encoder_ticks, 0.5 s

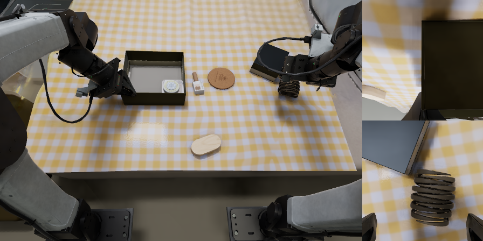R joints -19 97 70 -37 -4 -8, 387 -349 101, 43 -8 -90, -17 -99 1, 85. L joints 0 111 82 -64 32 -92, 347 138 84, -4 -53 -84, 100 2 -6, 2. Camera 48 0 551, 41 -1 -91, -2 -100 0
1837,3154,2845,1629,2006,1957,85,2042,3307,2987,1315,2415,1004,2

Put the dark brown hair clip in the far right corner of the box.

1806,3174,2828,1680,1988,1932,86,2042,3307,2987,1315,2415,1004,0
